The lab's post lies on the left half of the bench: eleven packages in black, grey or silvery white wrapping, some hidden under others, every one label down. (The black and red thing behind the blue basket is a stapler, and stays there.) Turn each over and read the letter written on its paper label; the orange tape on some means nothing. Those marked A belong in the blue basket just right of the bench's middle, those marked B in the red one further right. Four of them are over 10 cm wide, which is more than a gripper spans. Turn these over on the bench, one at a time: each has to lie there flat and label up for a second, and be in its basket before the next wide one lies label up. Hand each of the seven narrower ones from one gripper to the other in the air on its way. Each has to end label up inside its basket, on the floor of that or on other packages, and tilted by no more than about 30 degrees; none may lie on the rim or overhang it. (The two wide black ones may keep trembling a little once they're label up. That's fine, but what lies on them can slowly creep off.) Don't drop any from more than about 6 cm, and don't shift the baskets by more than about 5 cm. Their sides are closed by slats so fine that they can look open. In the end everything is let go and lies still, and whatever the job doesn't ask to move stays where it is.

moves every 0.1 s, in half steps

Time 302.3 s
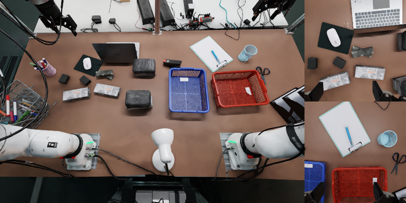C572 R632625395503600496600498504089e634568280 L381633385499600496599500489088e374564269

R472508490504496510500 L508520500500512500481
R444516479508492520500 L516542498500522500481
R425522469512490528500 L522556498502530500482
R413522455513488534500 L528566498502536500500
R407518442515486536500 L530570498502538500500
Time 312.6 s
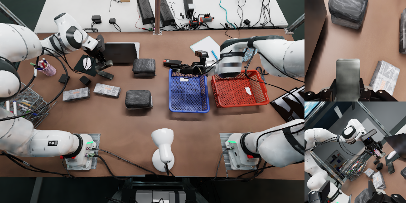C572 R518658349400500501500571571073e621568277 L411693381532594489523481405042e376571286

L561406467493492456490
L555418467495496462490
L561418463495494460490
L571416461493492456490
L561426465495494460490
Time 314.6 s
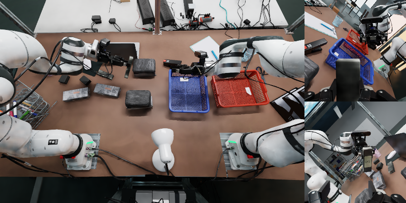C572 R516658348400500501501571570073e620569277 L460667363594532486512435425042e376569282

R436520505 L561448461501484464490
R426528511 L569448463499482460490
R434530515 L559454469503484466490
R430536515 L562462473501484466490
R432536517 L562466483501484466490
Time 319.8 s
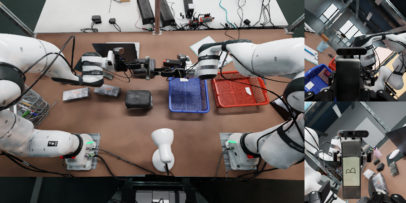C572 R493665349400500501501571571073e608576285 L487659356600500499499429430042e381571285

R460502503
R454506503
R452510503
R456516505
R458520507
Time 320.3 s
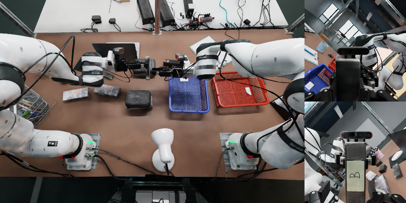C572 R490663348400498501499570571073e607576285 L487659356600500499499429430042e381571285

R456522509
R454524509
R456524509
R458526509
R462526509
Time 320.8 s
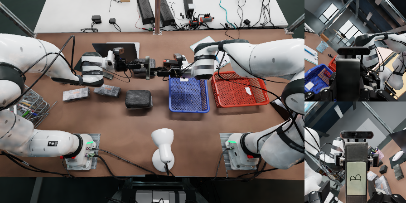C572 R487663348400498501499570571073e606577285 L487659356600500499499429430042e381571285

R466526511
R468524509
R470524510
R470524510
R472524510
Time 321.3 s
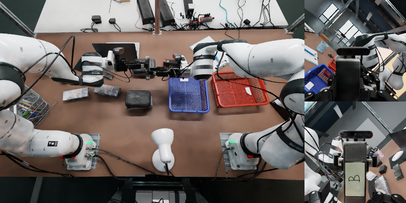C572 R485663349400499501500570571073e605577285 L487659356600500499499429430042e381571285

R474522508
R482516506
R490508506
R498500504
R504496502
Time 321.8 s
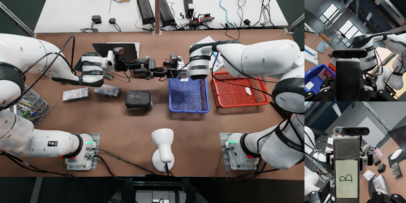C572 R482667350400500501501571571073e603580288 L487659356600500499499429430042e381571285

R506492500
R506494498
R506494498
R506494498
R506494498
R506494498
R506494498
R506494498
R506496498
R506498496
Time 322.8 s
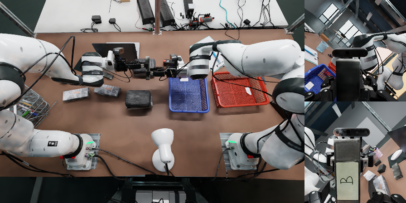C572 R482666350400500501501571571073e603579287 L487659356600500499499429430042e381571285

R506500496
R506500496
R504500498
hold
hold
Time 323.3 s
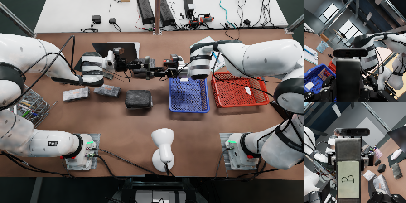C572 R483666350400500501501571571073e603579287 L487659356600500499499429430042e381571285

hold
hold
R500500500500500500460
R500500500500500500460
R500500500500500500460
R500500500500500500460
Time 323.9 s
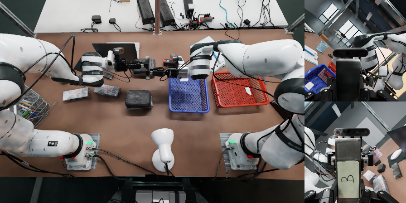C572 R483666350400500501501571571042e603579287 L487659356600500499499429430042e381571285

R500500500500500500460
R500500500500500500460
R500500500500500500460
hold
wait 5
L500500500500500500528
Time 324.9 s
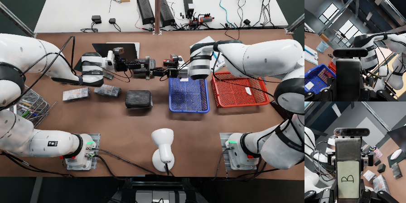C572 R483666350400500501501571571042e603579287 L487659356600500499499429430042e381571285

L500500500500500500528
L500500500500500500528
L500500500500500500520
L502500500500500500507
hold
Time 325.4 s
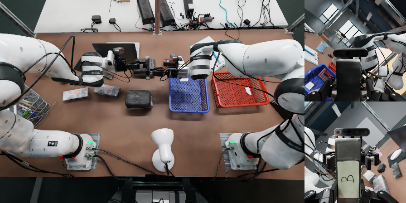C572 R483666350400500501501571570042e604579287 L487659356600500499499429430070e381571285

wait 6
R522500498 L480500500
R544500499 L458500499
R572500497498502492490 L438500501
R592498494494504486490 L422500501
R604496488492504480490 L418500497
R582492483494502482490 L436496491
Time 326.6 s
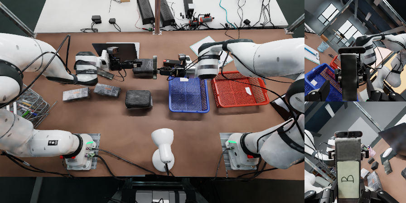C572 R495667352400506506509573568042e609575283 L477660358600499498498429429070e379571285

R582492479494502478490 L448500487504502508519
R584498477492502476490 L454504483508506514519
R592502478490504474490 L454508485510508520518
R576500481492502480490 L462504489508504516500
R580500481492502480490 L462506495510504518500
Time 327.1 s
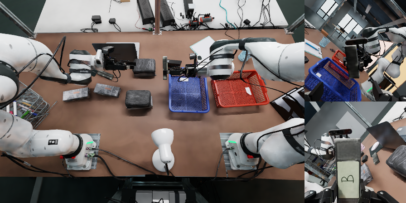C572 R509667350402519510521574564042e617568275 L470662357600505494499432427088e377570284

R584502481492502478490 L462512495510506522500
R592504482492504476490 L456516497512508524500
R574498483494502480490 L464510503510504520500
R578496481494504480490 L464508505510504520500
R582496481492504478490 L464510505512506522500
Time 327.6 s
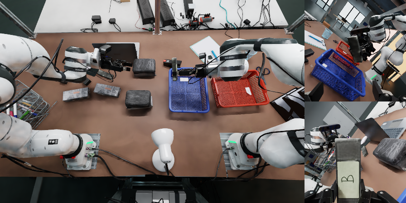C572 R525669348407533513534574558042e626564265 L464665356598518488502437423088e376569282

R592500482490504476490 L460514505512506524500
R574496485494502482490 L468508507510504518500
R576494485494504482490 L466508505510504518500
R582496483492504480490 L464510503512506520500
R592498484490504476490 L458514505512508522500
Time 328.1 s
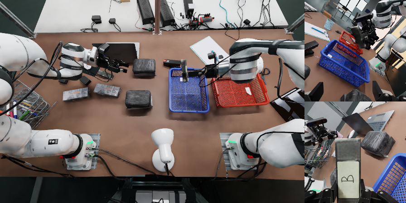C572 R540670346413546515547572552042e633562256 L458669356594529483504442419088e376568280

R574494487494504482490 L466506507510504518500
R576490487494504482490 L466506507510504518500
R582494485494504480490 L464508505512506520500
R592496484492506476490 L460512505514508522500
R572492487494504482490 L466506505512504518500
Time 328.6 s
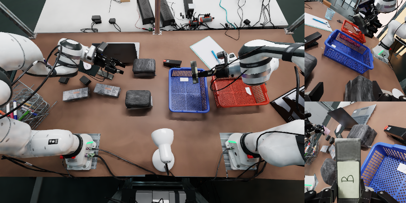C572 R556671344420558516558567545042e639562247 L451672356589541480505448415088e375568279

R574490487496504482490 L466506505512504518500
R580492487494504478490 L464508503512506520500
R594496488492506476490 L460510503514508522500
R574492491494506482490 L468504505510504518500
R576492489496506482490 L468506507510504518500
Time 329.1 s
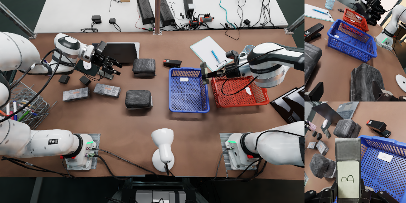C572 R570672343429569516569562539042e643563237 L445675356583552478505454411088e375567277

R580494487494506478490 L464508505512506520500
R590496485492506476490 L460512505514508522500
R570492487494504482490 L468506505512504516500
R570492485494504482490 L468504503512504516500
R576494483492504478490 L466506503512506518500
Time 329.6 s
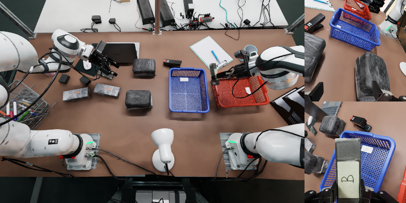C572 R584673342438577517577555533042e644564230 L440678357576561477505459409088e375566276

R588496481490504474490 L460510501514508522500
R570492485492504480490 L470506502512506516500
R572492485494504480490 L470506504512506516500
R578494485492504476490 L466508501512506518500
R590496483490506472490 L462512501514508522500
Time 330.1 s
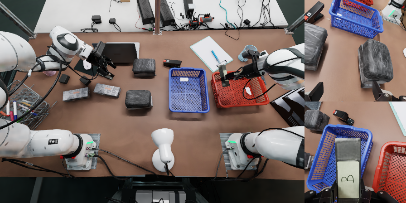C572 R600674339451586514585545526042e641566223 L433682357566571476503466406088e375566275

R572492487492504478490 L470508500512506516500
R574492487492504478490 L472508498512506516500
R580492487492504476490 L470512496512506518500
R592494486490506472490 L464516493514508522500
R574492489492504478490 L474512492512506518500
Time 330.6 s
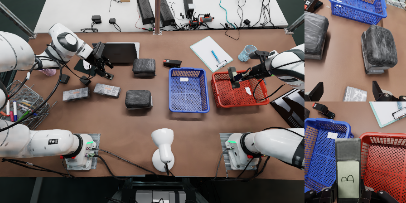C572 R615676337463592512592535520042e637567220 L426685359557579477500472404088e376566274

R576490491492504476490 L476514488512506518500
R582490491490506474490e462502497 L474516486514508520500
R594490492488506472490e460500503 L470522484516508522500
R578488495490504476490 L478516484512506518500
R580492495490504476490 L478516482512506518500
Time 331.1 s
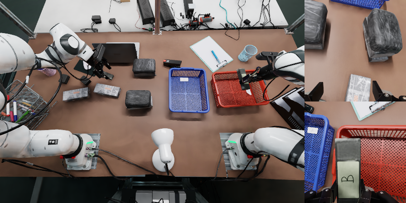C572 R630677335475596509596523514042e632567219 L421689359547586479497478402088e376565273

R584498495488506474490 L476520480514508520500
R588502493488506474490 L474522480514508520500
R576502497488504478490 L480518480512506518500
R556516501488504480490 L484516480512506516500
R538526503488502480490 L486512480512506514500
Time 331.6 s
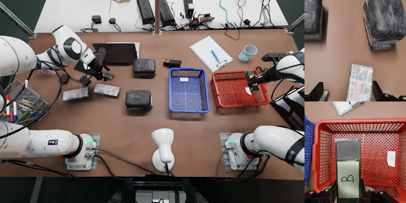C572 R642679332487599507599512508042e628567220 L417694358537591482494483402088e377565272

R528536506488502482490 L488512480510506514500
R524538508490502482490 L490510480510504512500
R522536512492500484490 L492506482508502510500
R522532512492500486490 L494504482508502508500
R520526514492500488490 L494504484508502508500
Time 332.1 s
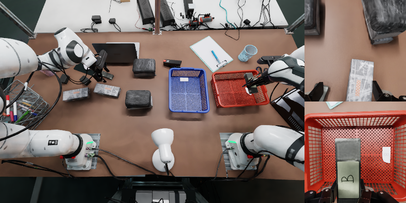C572 R644684331494600503600506505042e627566224 L415696357532594484491486401088e377565271

R520524514492500488490 L494502484508502508500
R520524514494498488490 L496502484506502508500
R520522514494498490490 L496502482506500508500
R516518514494498492490 L498500484506500506500
R514512514496498492490 L500498484506500504500
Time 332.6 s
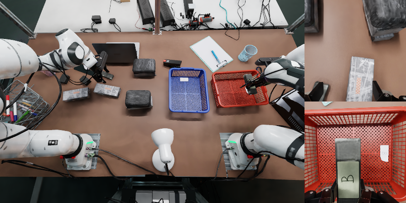C572 R645687331497600502600503503042e627565227 L414698357529595485491487401088e377565271

R514508514496496492490 L500496484504500504500
R512504514496496492490 L500494486
R512504514496496494490 L500494486
R512504514496496494490 L500494486
R510504514 L500494488
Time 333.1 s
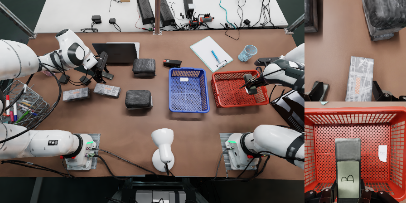C572 R646688331499600501600501504042e627565227 L414698356528595485490488401088e377565270

R506502514 L500496490
R504500512 L498498494
R502498508
hold
L500504504
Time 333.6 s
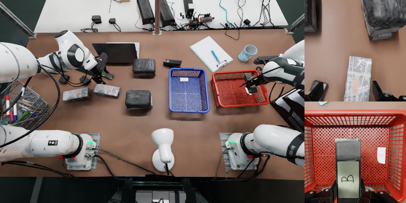C572 R647688334500600500600500505042e628564232 L414697354527595487491489401088e378564267

R498496496 L502504504
R498498494 L502502504
R498498494 L502502504
R498498494 L502502504
R498498494 L502502504
R498498494 L502502504
R498498494 L502502504
R498498494 L502502504
R496526498 L494518498504504506500
R494556500 L488532494508508514500
R494574504 L488538488510510518500
R492594510 L490546478512512520500
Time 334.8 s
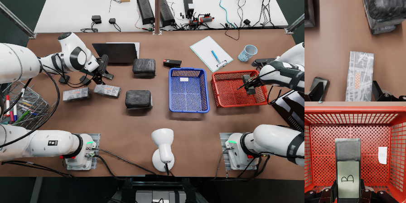C572 R647692333501600500600499505042e628564233 L412699355521597489488491401088e378564268

R490606514 L492548474514512522500
R490604516 L492544474512512520500
R492608518498498502490 L492544472512512520500
R494606516 L490542472512512520500
R496600514 L490540474512510520500
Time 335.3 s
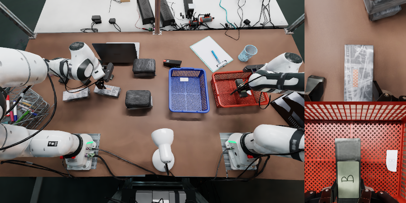C572 R645710334501600501600499506042e632562250 L410708351505600497480498402088e379564269

R498578512 L492530478508508514500
R500568510 L494526480504504506500
R502558510 L494522484
R502550512 L492522486
R502546512 L492522486
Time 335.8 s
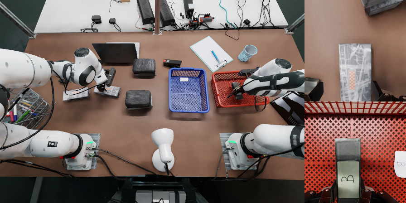C572 R645719334501600500600499507042e636563263 L410712349501600499478499403088e380565270

R502542512 L490520486
R502540512 L490518488
R502538512 L490514488
R502538512 L490514490
R502536512 L490514490
